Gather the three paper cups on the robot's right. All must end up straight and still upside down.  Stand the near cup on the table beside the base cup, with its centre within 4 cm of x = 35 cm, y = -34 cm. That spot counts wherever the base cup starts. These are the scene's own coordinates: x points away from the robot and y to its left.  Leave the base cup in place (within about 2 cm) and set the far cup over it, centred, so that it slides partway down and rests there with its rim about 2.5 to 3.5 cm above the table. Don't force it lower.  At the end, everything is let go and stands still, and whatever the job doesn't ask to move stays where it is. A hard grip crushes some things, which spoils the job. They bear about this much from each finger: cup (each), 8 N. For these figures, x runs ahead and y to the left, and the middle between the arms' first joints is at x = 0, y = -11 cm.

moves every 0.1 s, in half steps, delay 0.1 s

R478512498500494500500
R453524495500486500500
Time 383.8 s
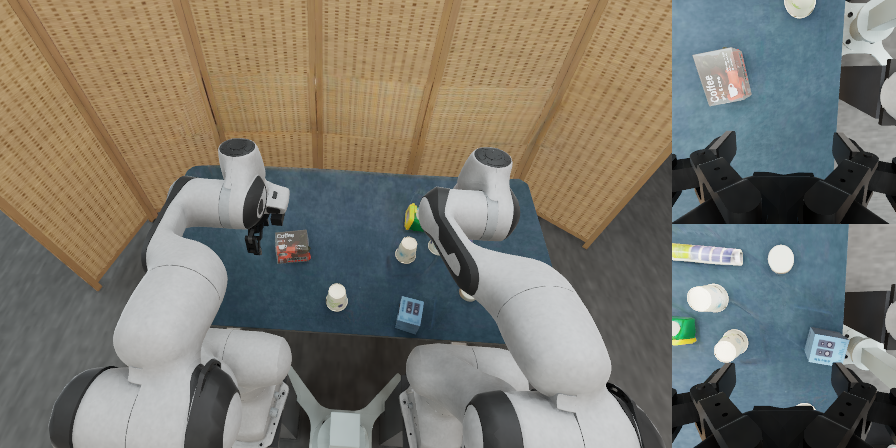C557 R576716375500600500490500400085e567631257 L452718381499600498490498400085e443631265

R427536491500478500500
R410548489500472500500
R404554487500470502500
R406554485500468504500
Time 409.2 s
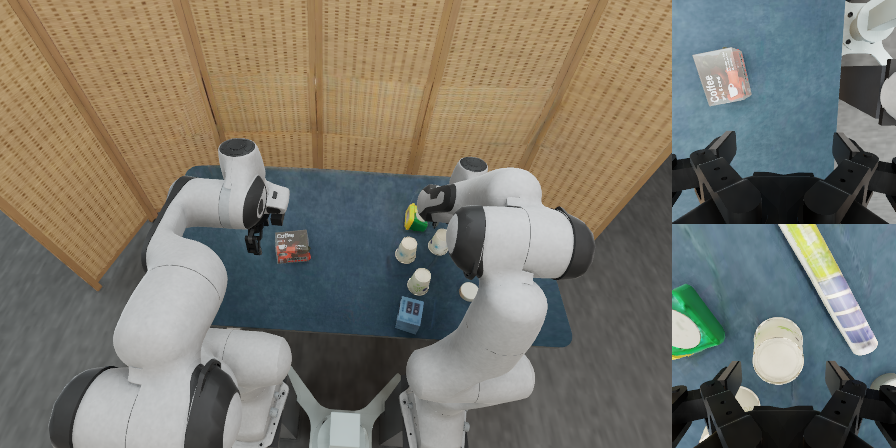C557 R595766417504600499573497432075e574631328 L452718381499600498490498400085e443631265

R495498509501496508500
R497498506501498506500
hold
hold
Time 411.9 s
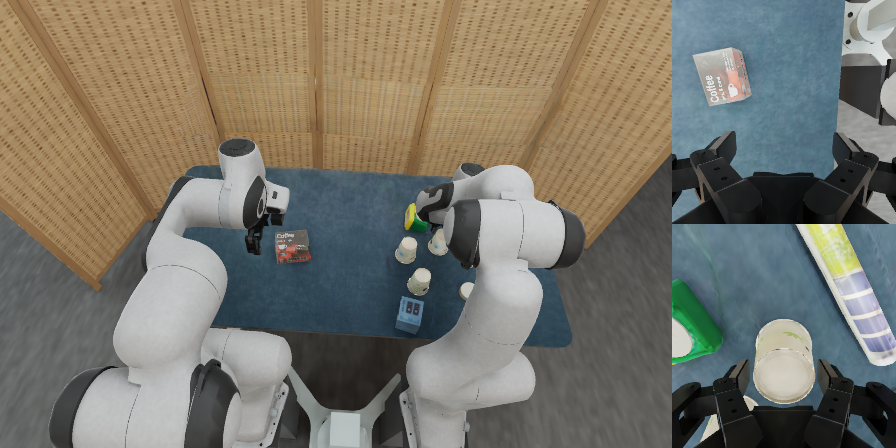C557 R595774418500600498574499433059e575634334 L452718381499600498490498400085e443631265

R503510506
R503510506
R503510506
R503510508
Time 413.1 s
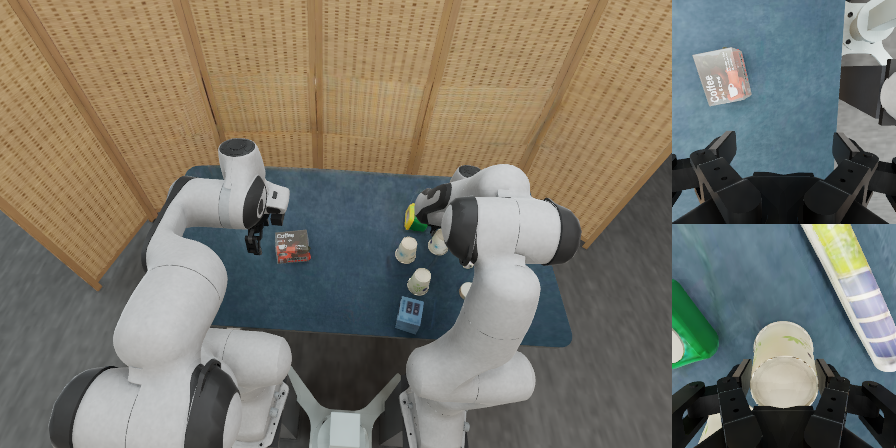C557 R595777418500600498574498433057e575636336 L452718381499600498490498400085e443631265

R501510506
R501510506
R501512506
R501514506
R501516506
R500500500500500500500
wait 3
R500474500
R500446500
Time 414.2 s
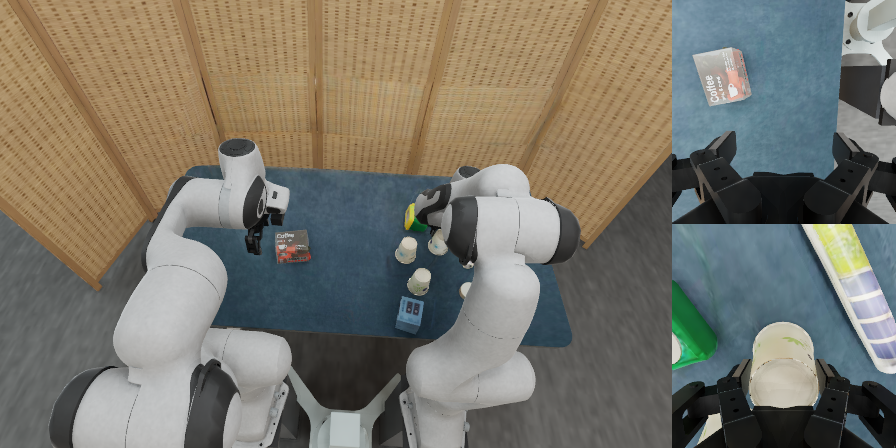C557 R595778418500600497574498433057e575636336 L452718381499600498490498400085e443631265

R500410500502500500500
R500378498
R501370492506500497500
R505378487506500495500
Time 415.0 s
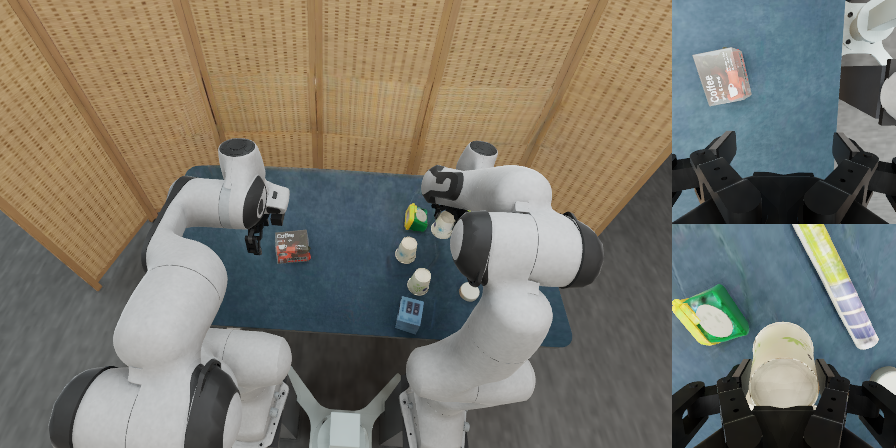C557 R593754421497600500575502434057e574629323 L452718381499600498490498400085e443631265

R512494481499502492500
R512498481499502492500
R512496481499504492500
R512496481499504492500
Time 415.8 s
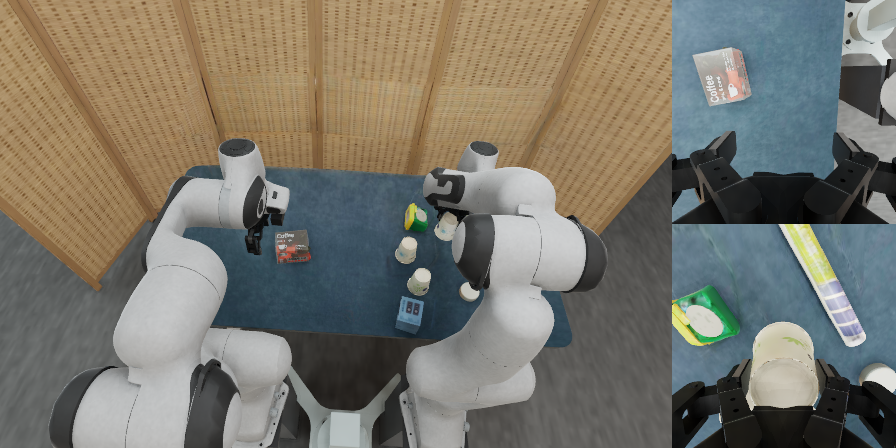C557 R595754418500600499574499433057e574628321 L452718381499600498490498400085e443631265

R496498502
R496502502
R498504504
R500504504
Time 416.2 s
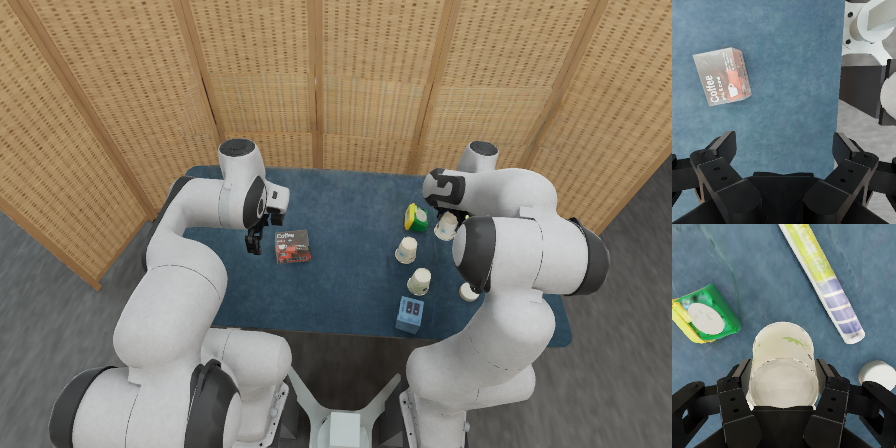C557 R595753418500600499574499433057e574627320 L452718381499600498490498400085e443631265

R502504504
R502504504
R502504504
R502504504
R500504502
R500504502
R500504502
R500504502
R500502502
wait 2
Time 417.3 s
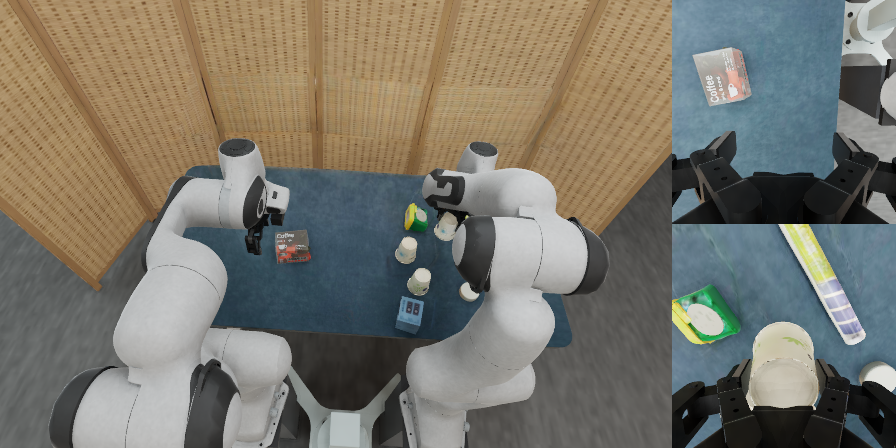C557 R595753418500600500574499433057e574628320 L452718381499600498490498400085e443631265

R478498496
R453498491
R426498481
R407496473
R404492467
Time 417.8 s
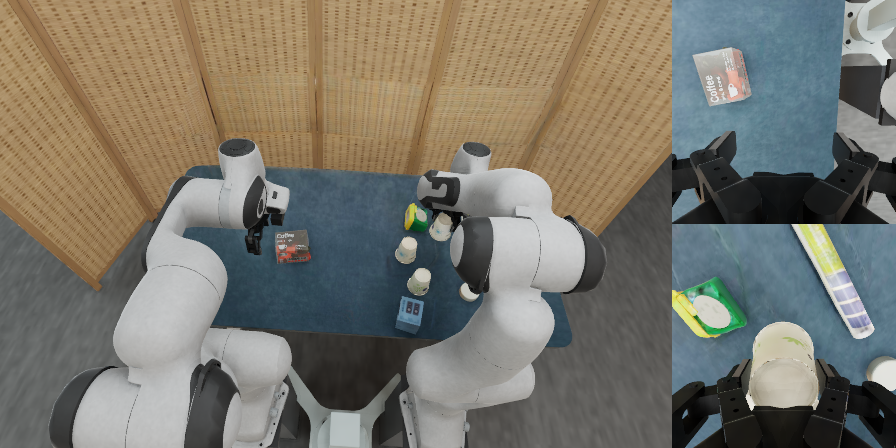C557 R589754418501600499574499433057e573627320 L452718381499600498490498400085e443631265

R410486463
R422482462
R434482464
R455482470
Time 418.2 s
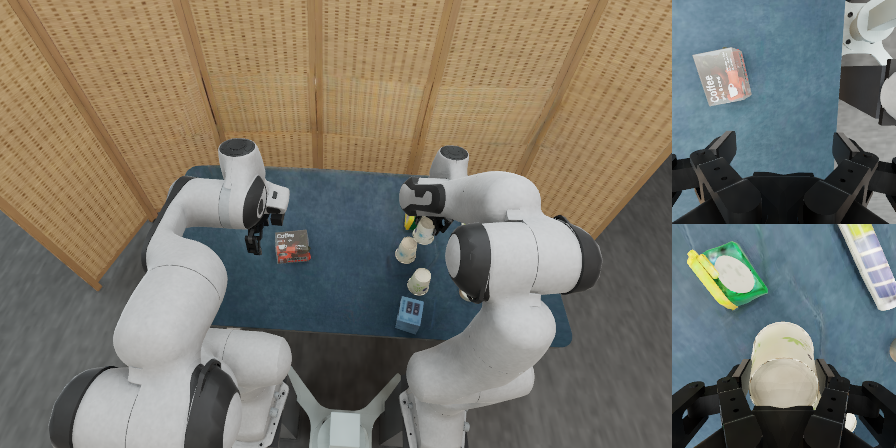C557 R575755415501600498574499433057e571627318 L452718381499600498490498400085e443631265

R463486474
R470490477
R470494479
R472494479
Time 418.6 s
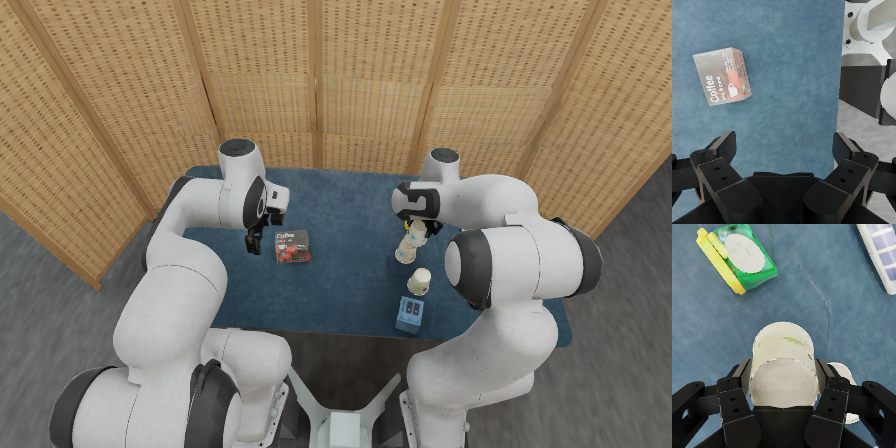C557 R569754413500600499574499433057e570626315 L452718381499600498490498400085e443631265

R474494480
R482490482
R486494483
R488498485
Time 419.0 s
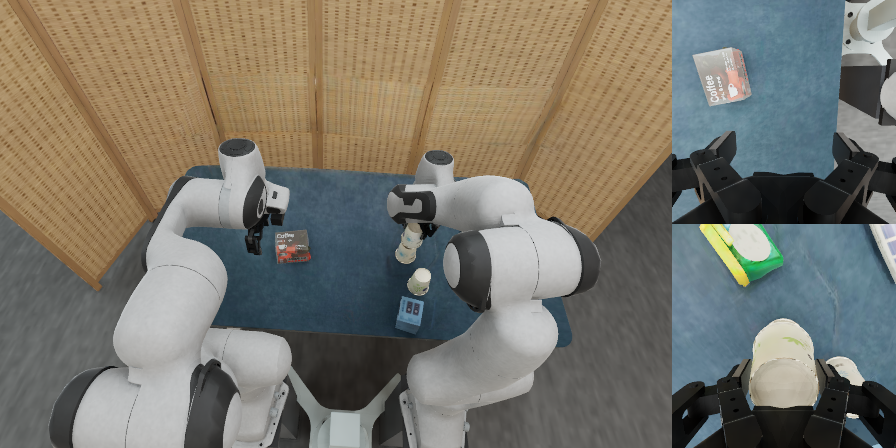C557 R566755412500600499574499433057e569626315 L452718381499600498490498400085e443631265

R488502485
R491500487
R493498487
R495496490
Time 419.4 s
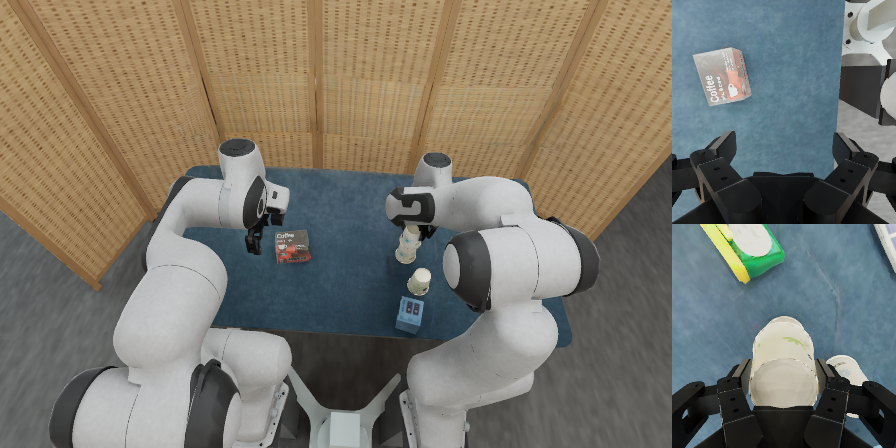C557 R565756411500600499574499433057e569626315 L452718381499600498490498400085e443631265

R495494490
R495494492
R495494490
R497492492
R499492492
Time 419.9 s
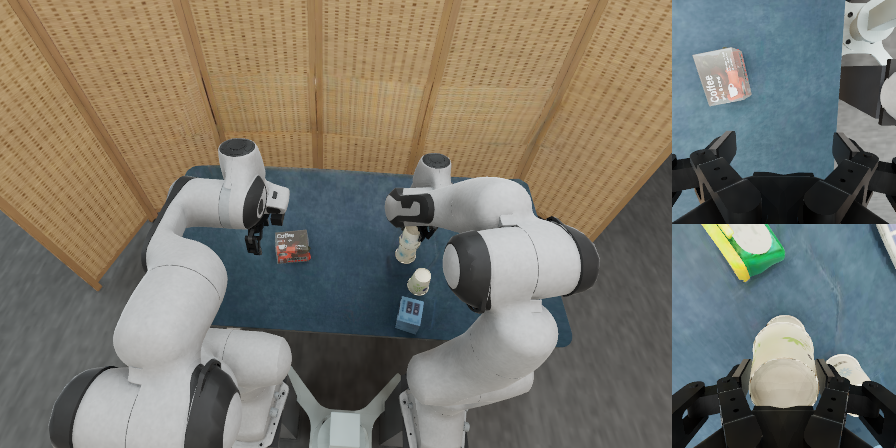C557 R565757411500600499574499433057e569626315 L452718381499600498490498400085e443631265

R501492494
R504494496
R504496498
hold
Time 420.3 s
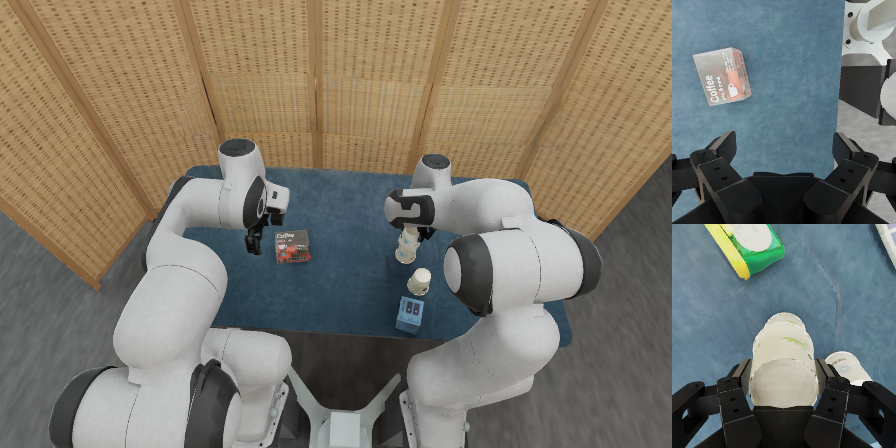C557 R564756410500600500574500433057e569625314 L452718381499600498490498400085e443631265

hold
hold
hold
hold
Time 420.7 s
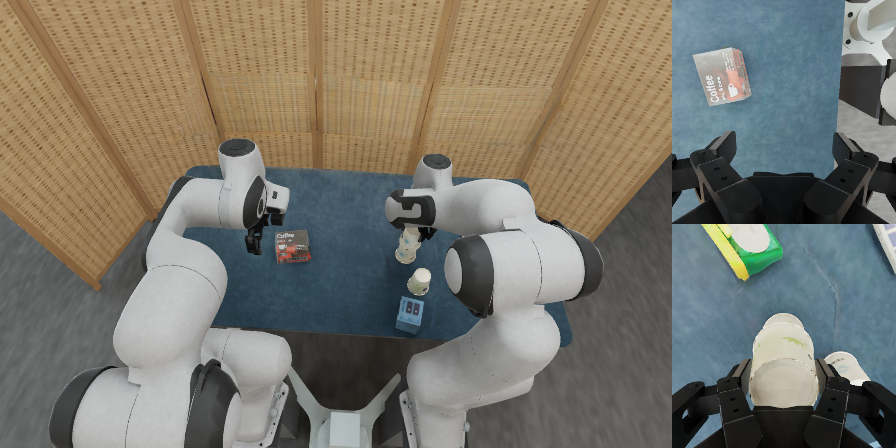C557 R565755410500600500574500433057e569625313 L452718381499600498490498400085e443631265

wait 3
R500508502
R502512502
R502516502
R502518502
R500520504
R501520506
R501522508
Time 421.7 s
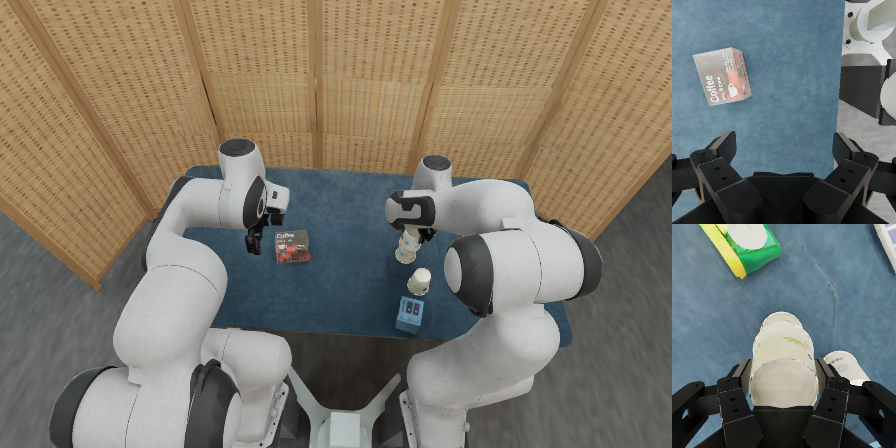C557 R565757409501600499574499433057e569625314 L452718381499600498490498400085e443631265

R501524508
R501528508
R501528506
R501526506
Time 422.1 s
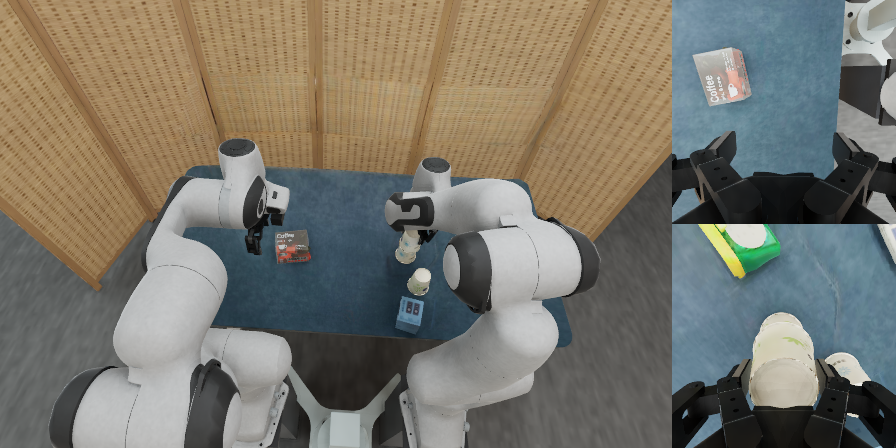C557 R565759409501600499574499433057e569626315 L452718381499600498490498400085e443631265

R501526506
R501526508
R501524508
R501526508
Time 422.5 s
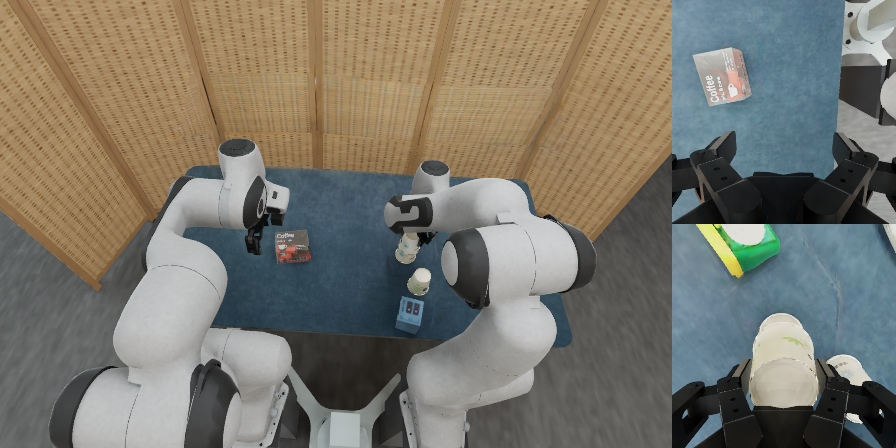C557 R565761409501600499574499433057e569626317 L452718381499600498490498400085e443631265

R499528508
R499526506
R499526506
R501528506
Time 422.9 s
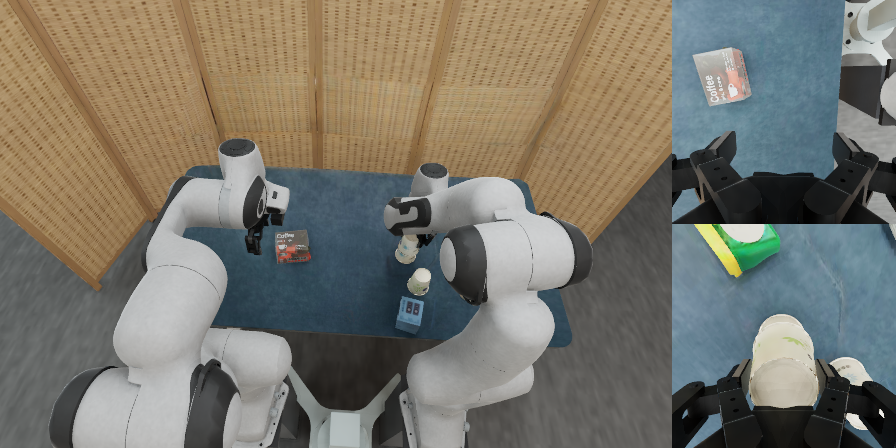C557 R565764409501600499574499433057e569627319 L452718381499600498490498400085e443631265

R501524506
R501526506
R501526508
R501522508
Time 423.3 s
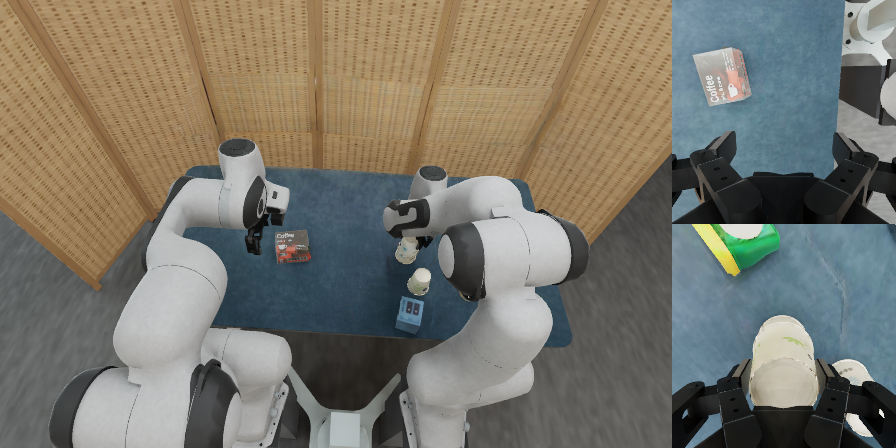C557 R565766409501600499574499433057e568628321 L452718381499600498490498400085e443631265

R501518508
R501512506
R499510508
R499506506
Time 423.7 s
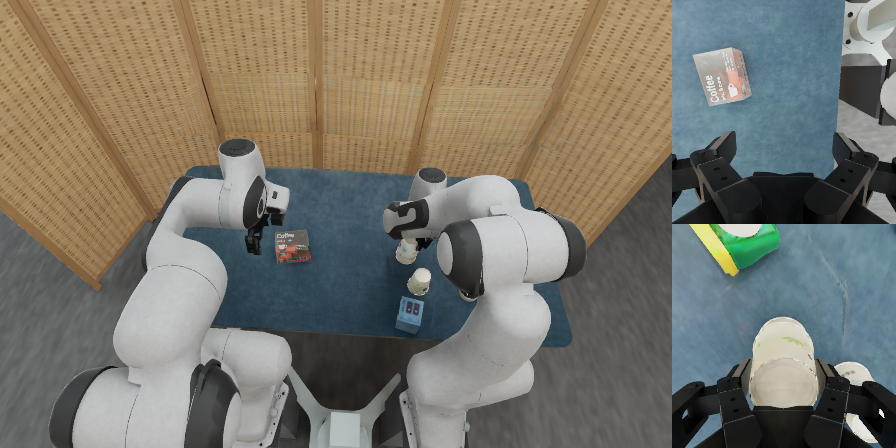C557 R565768409501600499574499433057e568628322 L452718381499600498490498400085e443631265

R499506506
R498502504
R500500504
R500498504
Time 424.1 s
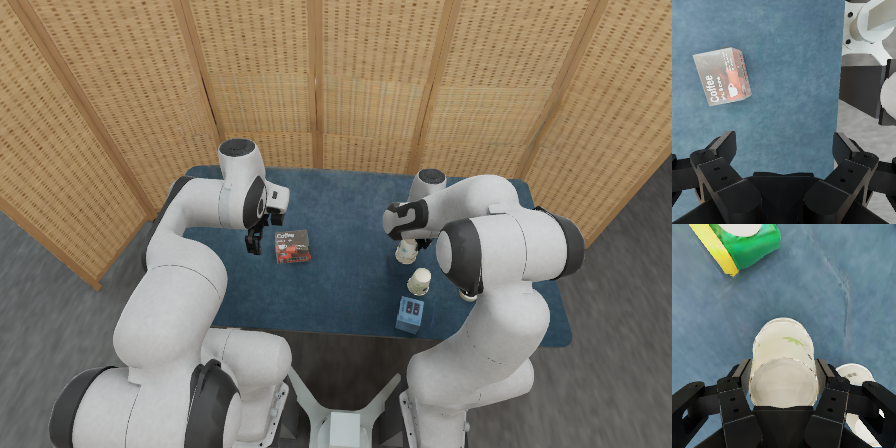C557 R565769409501600500574499433057e568629323 L452718381499600498490498400085e443631265

R498498504
hold
hold
hold
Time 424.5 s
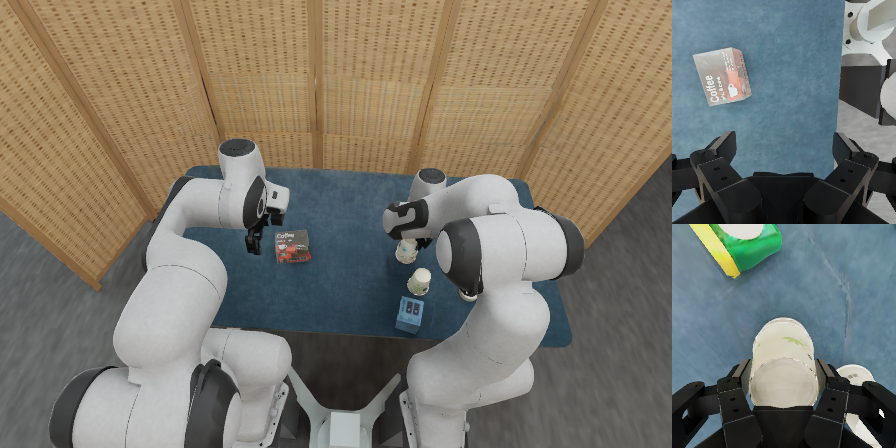C557 R565769410501600500574499433057e568629323 L452718381499600498490498400085e443631265

R500500498500498502515
R500500498500498502515
R500500498500498502514
hold
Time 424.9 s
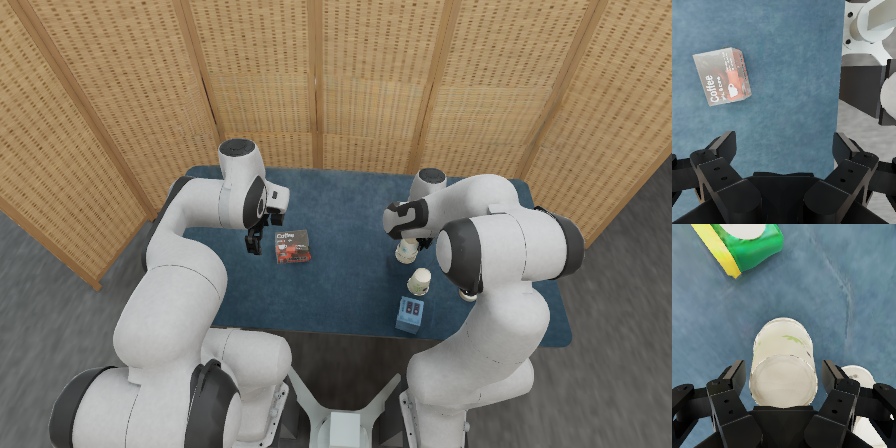C557 R565769410501600500575499433070e568629323 L452718381499600498490498400085e443631265

hold
hold
hold
hold
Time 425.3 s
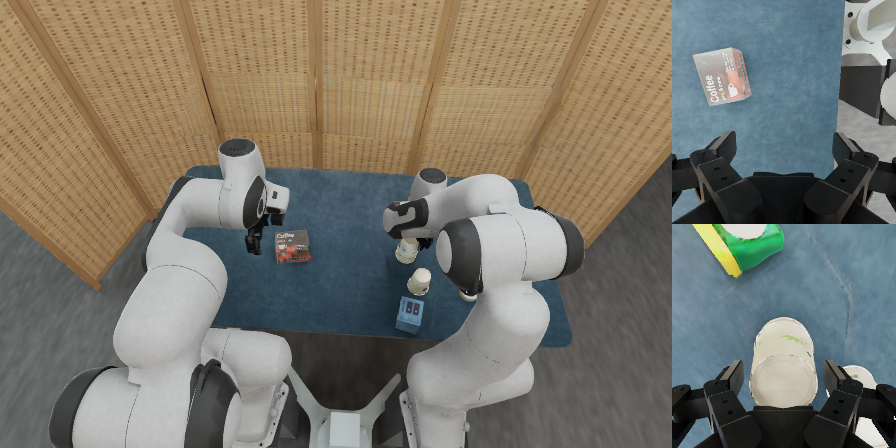C557 R565769410500600500575500434071e568629323 L452718381499600498490498400085e443631265

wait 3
R500472498
R500446498
R500408498500500500514
R500376498500500500514
R502368496500500500513
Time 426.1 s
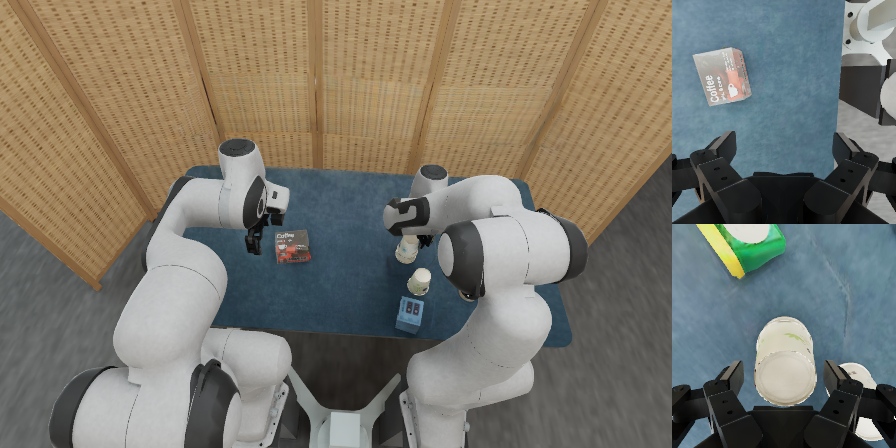C557 R565764411500600500575500434077e569628320 L452718381499600498490498400085e443631265

R501376492
R503404490
R503432488
R505460489
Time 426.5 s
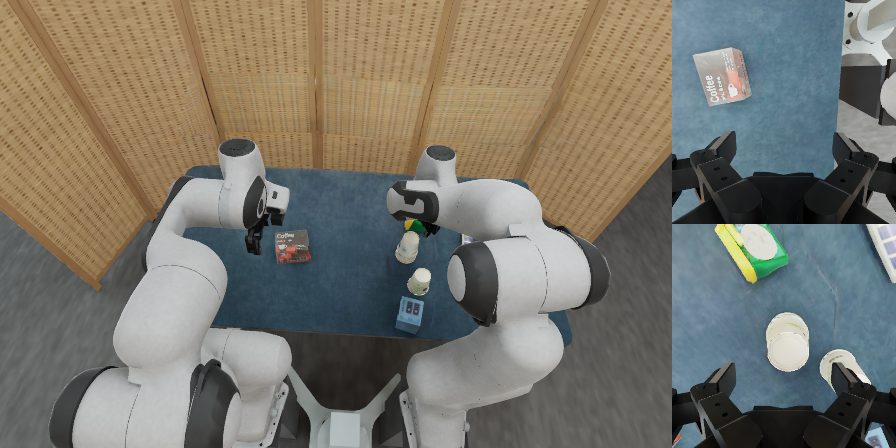C557 R564748411499600501575501434085e569624309 L452718381499600498490498400085e443631265

R505480491
R505488493
R505490493
R503490494
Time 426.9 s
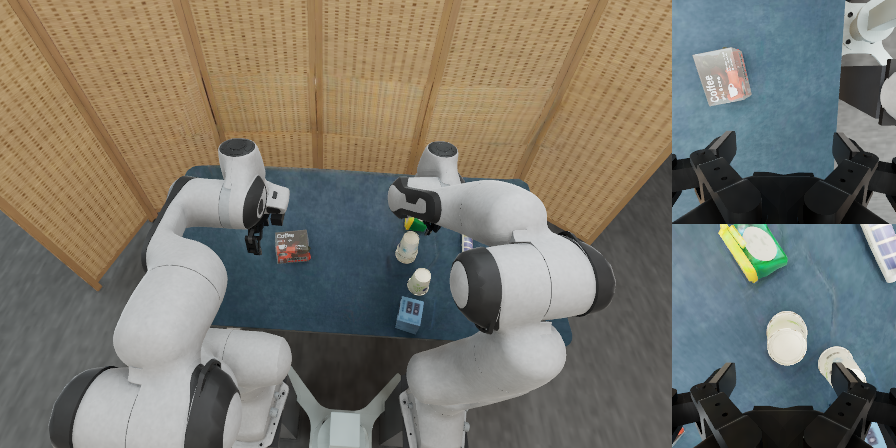C557 R564745411499600501575501434085e570624307 L452718381499600498490498400085e443631265

R503490494
R504490496
R504490498
R504492498
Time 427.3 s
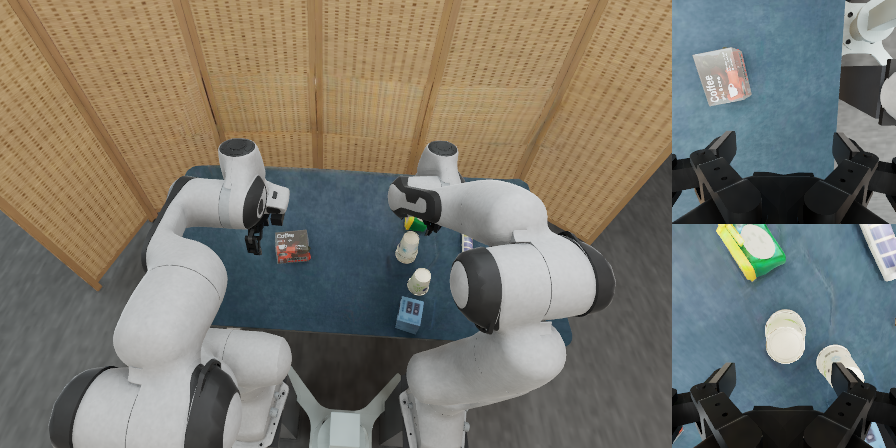C557 R564745410499600500575501434085e570624307 L452718381499600498490498400085e443631265

R504496498
R504498498
hold
R502502498
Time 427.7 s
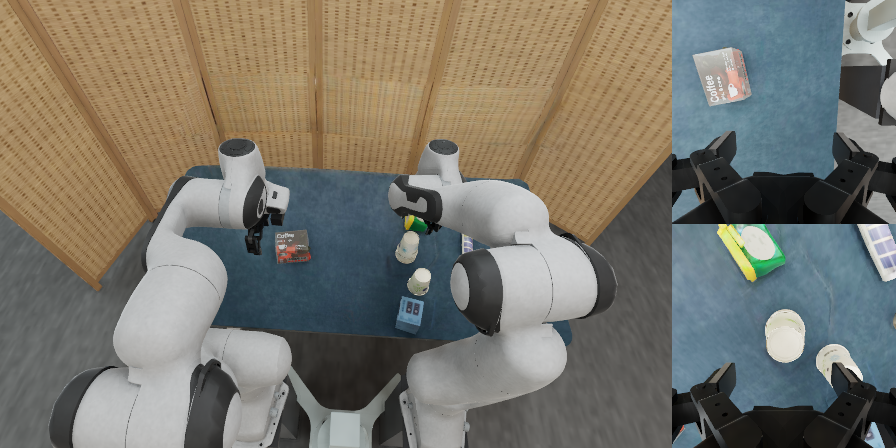C557 R565743410499600500575501434085e570624306 L452718381499600498490498400085e443631265

R502502498
R502502498
hold
hold
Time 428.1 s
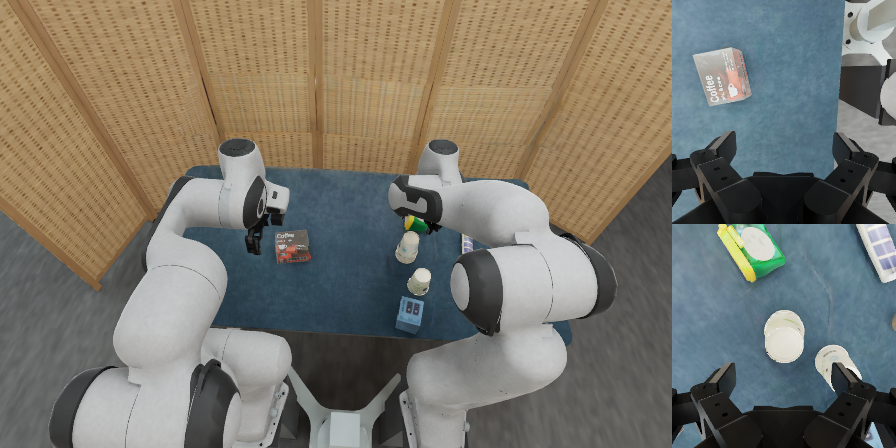C557 R565743410500600500575500434085e570624306 L452718381499600498490498400085e443631265

hold
hold
hold
hold
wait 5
